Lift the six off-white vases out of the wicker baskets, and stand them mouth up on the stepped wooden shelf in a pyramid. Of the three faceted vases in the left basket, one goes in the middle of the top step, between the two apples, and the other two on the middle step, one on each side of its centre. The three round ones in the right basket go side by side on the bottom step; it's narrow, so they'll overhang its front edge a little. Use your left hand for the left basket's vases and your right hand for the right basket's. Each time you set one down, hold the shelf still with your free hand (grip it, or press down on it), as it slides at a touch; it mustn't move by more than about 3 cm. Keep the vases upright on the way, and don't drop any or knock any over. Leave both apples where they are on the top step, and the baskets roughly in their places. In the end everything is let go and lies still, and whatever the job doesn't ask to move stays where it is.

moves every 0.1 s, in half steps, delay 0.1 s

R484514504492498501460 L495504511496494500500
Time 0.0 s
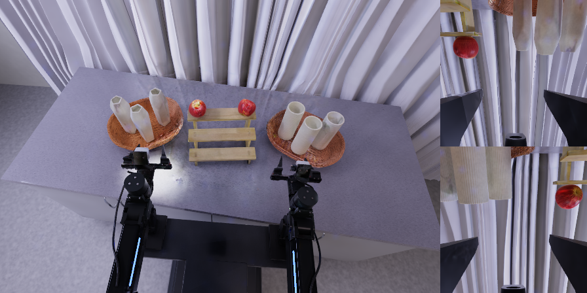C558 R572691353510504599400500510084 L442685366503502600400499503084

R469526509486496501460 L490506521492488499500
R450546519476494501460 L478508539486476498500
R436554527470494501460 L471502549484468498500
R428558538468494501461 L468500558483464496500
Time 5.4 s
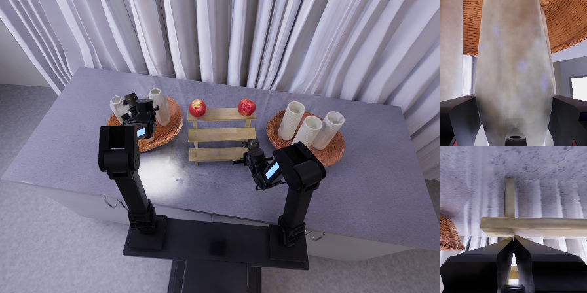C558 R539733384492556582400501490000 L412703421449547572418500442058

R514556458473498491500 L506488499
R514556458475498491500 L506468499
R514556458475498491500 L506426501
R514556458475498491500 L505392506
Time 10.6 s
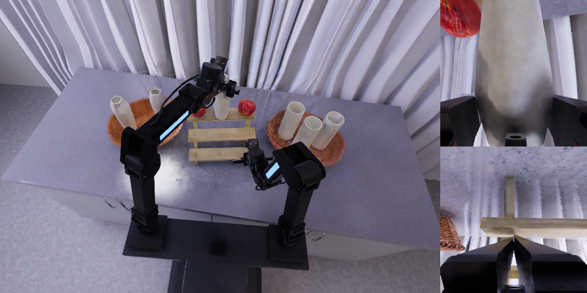C558 R539733384493556582400501490000 L511663425538547580410501543065

R514556458475498491500 L500516496
R514556458475498491500 L500516496
R514556458475498491500 L502514496
R514556458473498491500 L491504475
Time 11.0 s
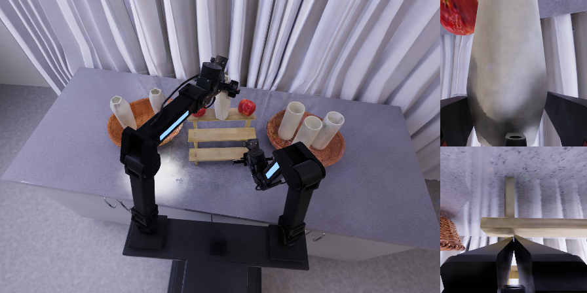C558 R539733384492556582400501490000 L511662425539546580410501543072

R514556458473498491500 L481494454
R514556458473498491500 L465482431
R514556458473498491500 L455482418496496502500
R514556458473498491500 L422508430494486503511
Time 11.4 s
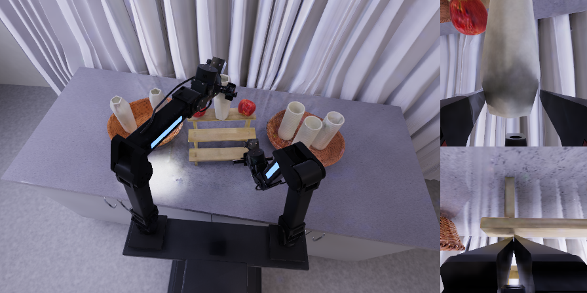C558 R539733384492556582400501490000 L507657416539546580410501544072

R514556458473498491500 L396534447494476503511
R514556458473498491500 L370560470494466503506
R514556458475498491500 L365564482496462502500
R514556458475498491500 L364562492496462500500
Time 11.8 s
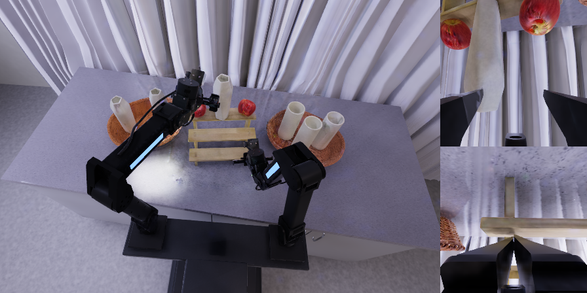C558 R539733384493556582400501490000 L487662406527547584405501530082

R514556458475498491500 L365560494498462500500
R514556458473498491500 L363560498498462500500
R514556458473498491500 L363560500498462500500
R514556458473498489500 L363562502498462500500
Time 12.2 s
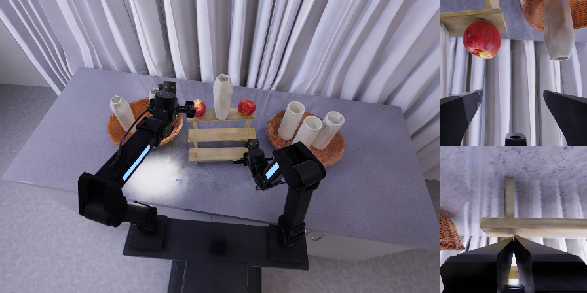C558 R539733384492556582400501490000 L461672406506547588400501506082

R514556458473498491500 L366562504498464500500
R514558458473498491500 L366560506500464500500
R514556458475498491500 L368558506500464500500
R514556458475498491500 L370562506498464498500
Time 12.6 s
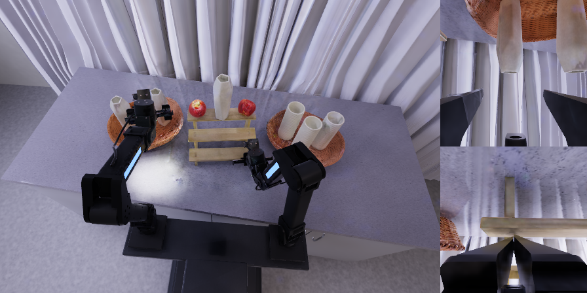C558 R539733384493556582400501490000 L434682407484547587402501481082

R514556458473498491500 L370562506498466498500
R514556458473498491500 L379560513498470500500
R514556458473498491500 L389558518498472500500
R514556458473498491500 L425544528500482500500
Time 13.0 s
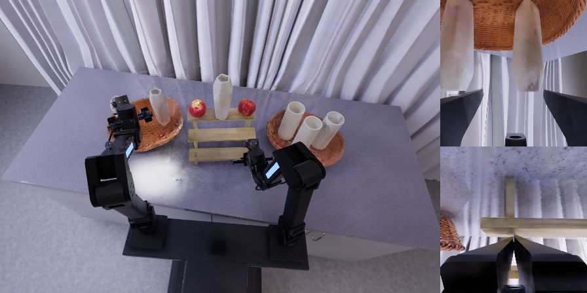C558 R539733384492556582400501490000 L410694409465548580408501460082

R514556458473498491500 L451528533502492500500
R514556458473498491500 L480512522
R514556458475498491500 L493508507
R514556458475498491500 L500506500
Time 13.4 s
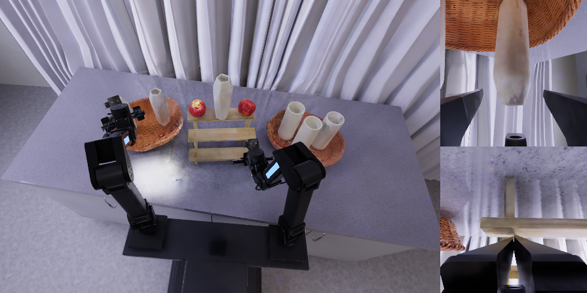C558 R539733384493556582400501490000 L401698414460547579411501454082

R514556458475498491500 L502508498
R514556458473498491500 L502510496
R514556458473498491500 L502510496
R514556458473498489500 L502510498
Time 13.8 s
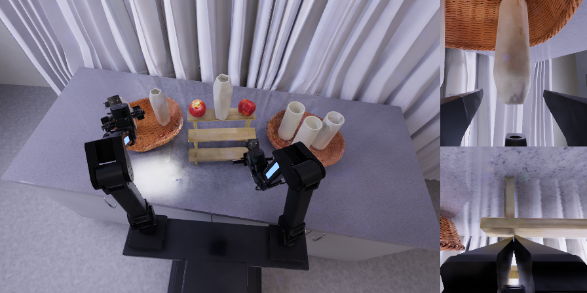C558 R539733384492556582400501490000 L401698414460546579411501454082

R514556458473498491500 L502510498
R514556458473498491500 L502510496
R514556458473498491500 L502510496
R514556458473498491500 L502510496
R514556458475498491500 L502510496
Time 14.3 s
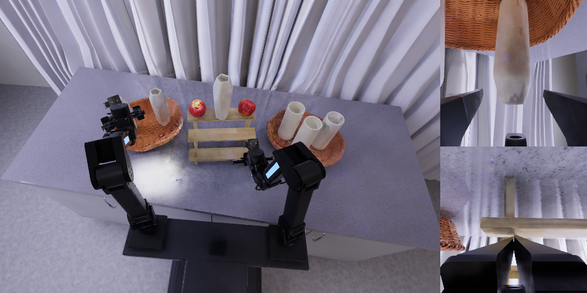C558 R539733384493556582400501490000 L401698414460546579411501454082

R514556458475498491500 L502510496
R514556458475498491500 L502510496
R514556458473498491500 L502510496
R514556458473498491500 L502510496
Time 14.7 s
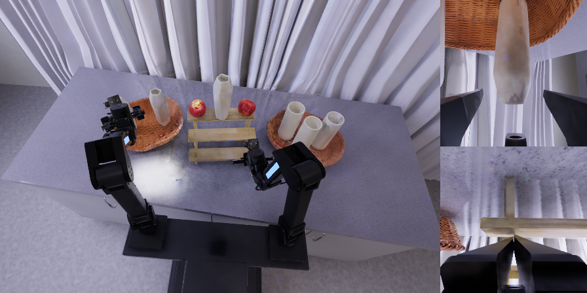C558 R539733384492556582400501490000 L401698414460546579411501454082

R514556458473498491500 L500510496
R514556458473498491500 L502508496
R514556458473498491500 L502508498
R514556458473498491500 L500508498
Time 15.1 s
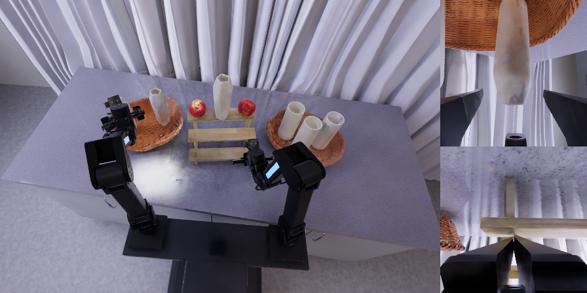C558 R539733384493556582400501490000 L401698414460547579411501454082

R514556458473498491500 L500506498
R514556458475498491500 L502504498
R514556458475498491500 L500504498
R514556458475498491500 L500504498
R514556458473498491500 L500504498
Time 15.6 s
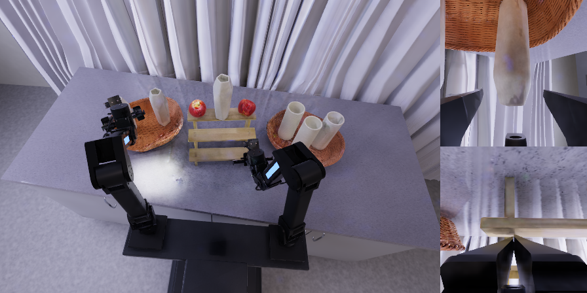C558 R539733384492556582400501490000 L401698414460547579411501454082

R514556458473498491500 L500504498
R514556458473498489500 L492508517
R514556458473498491500 L482510536
R514556458473498491500 L473512549
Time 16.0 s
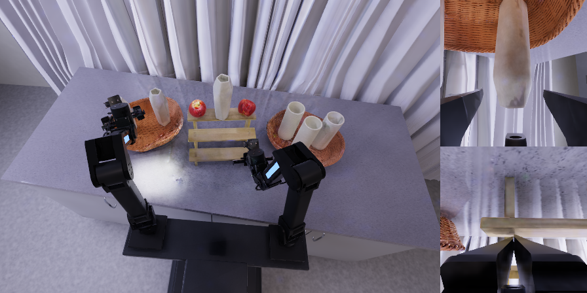C558 R539733384493556582400501490000 L400699416460548578411501455082

R514556458473498491500 L469510554
R514556458473498491500 L471512551
R514556458475498491500 L475512549
R514556458475498491500 L479510545
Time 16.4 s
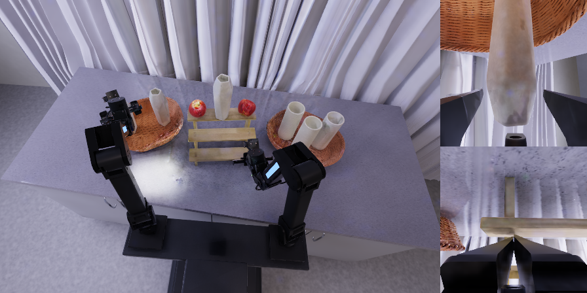C558 R539733384493556582400501490000 L395703425460548578411501454082

R514556458475498491500 L480510540
R514556458473498491500 L486504524500500500460
R514556458473498491500 L495502509500500500460
R514556458473498491500 L498502500500500500460
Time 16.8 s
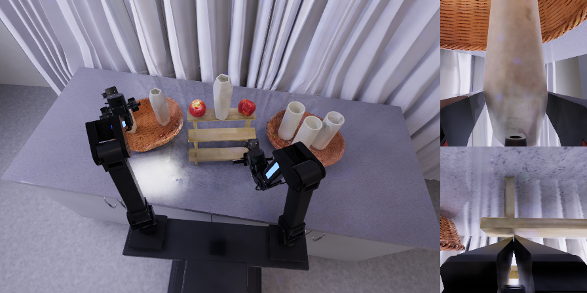C558 R539733384492556582400501490000 L393704431461548578411501455070

R514556458473498491500 L498502502500500500460
R514556458473498491500 L498502502500498500460
R514556458473498491500
R514556458473498491500 L498484502
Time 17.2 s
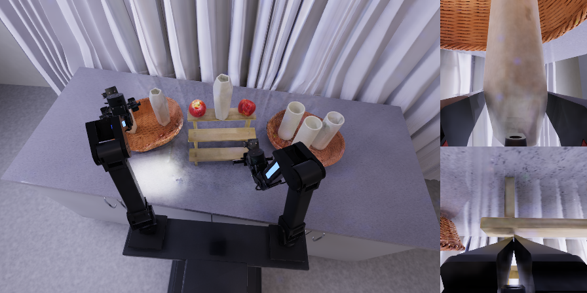C558 R539733384493556582400501490000 L392704431461548578411501455070

R514556458473498491500 L498464500
R514556458475498491500 L500424500
R514556458475498491500 L498388504
R514556458475498491500 L518372496506502501490
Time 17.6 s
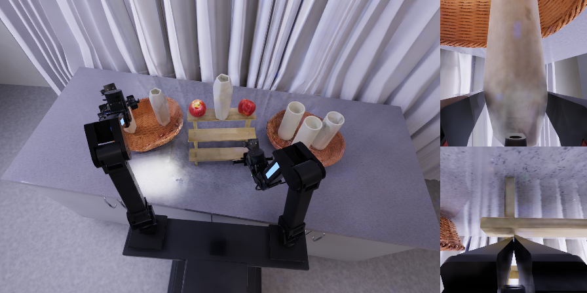C558 R539733384493556582400501490000 L393698431461551577411500455070

R514556458473498491500 L539380484504504502490
R514556458473498491500 L577422466500510500490
R514556458473498491500 L606454453502514500490
R514556458473498491500 L619478445502514500490
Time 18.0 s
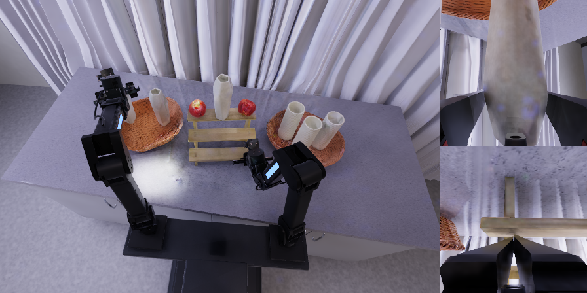C558 R539733384492556582400501490000 L402678427465549580409500460070

R514556458473498491500 L619484443502512500490
R514556458473498491500 L617480443502512500490
R514556458475498491500 L617478443504512500490
R514556458475498491500 L615480444504510500490
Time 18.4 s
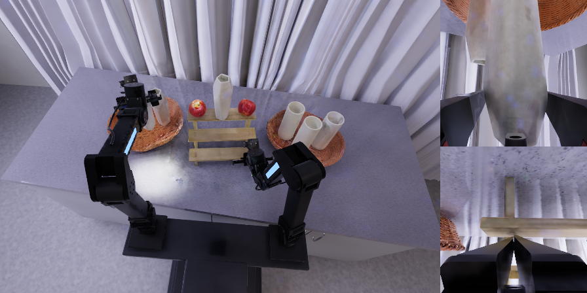C558 R539733384493556582400501490000 L427676416475550583404500471070

R514556458473498491500 L614482442504510500490
R514556458473498491500 L615482444504510500490
R514556458473498491500 L613482444504510500490
R514556458473498491500 L615484450502510500490
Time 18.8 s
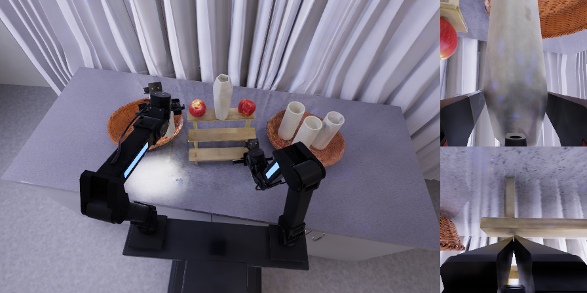C558 R539733384493556582400501490000 L451674405484549586402500482070

R514556458473498491500 L616482455502510500490
R514556458473498491500 L619480465504510500490
R514556458475498491500 L622474475506508497490
R514556458475498491500 L625476485506508497490
